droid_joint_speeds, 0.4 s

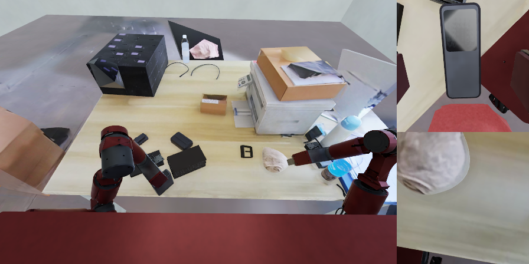R joints 120 -70 -78 -118 28 130 -7, 422 -418 139, 34 6 -94, 18 -98 0, 92. L joints -104 -104 153 -133 -6 142 -22, 353 163 150, 12 -12 -99, -72 -69 -1, 66. Torso joints 566. Base. Head 0 52. Camera 94 0 730, 63 1 -78, 1 -100 0

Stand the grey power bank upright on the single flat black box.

[0.00, 0.00, 0.00, 0.00, 0.00, 0.00, 0.00, 0.00, 0.18, 0.19, 0.04, 0.13, 0.15, -0.41, 0.02, 0.28, 0.000, 0.000, 0.000, 0.000, 0.00, 0.00]
